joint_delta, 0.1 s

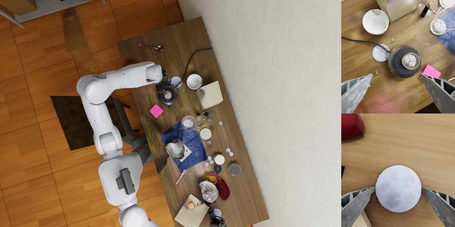R joints -27 -30 -22 -37 80 21 35, 431 -566 12, 34 5 -94, 16 -99 1, 82. L joints 104 40 -68 -100 -92 28 -31, 361 434 244, 23 -12 -97, -45 -89 0, 81. Camera 324 181 1450, 2 5 -100, 95 -31 0

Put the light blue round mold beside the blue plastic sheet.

R497497500503501499499476 L500500500500500500500501
